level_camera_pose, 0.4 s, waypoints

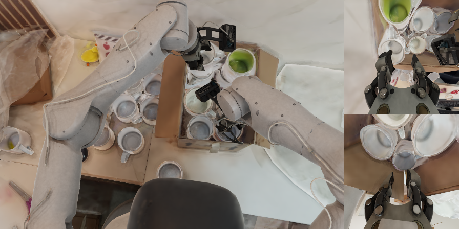R 171 1063 182, 1 99 -11, 83 5 55, 34. L 84 985 365, 35 94 1, 0 1 -100, 47. Camera 1228, 0 98 20, 100 0 0
R543766296501599489583505555034 L521746341535594501500501400047

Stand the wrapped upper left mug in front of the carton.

R542769296502599488583505555033 L525746342532595499497500400046
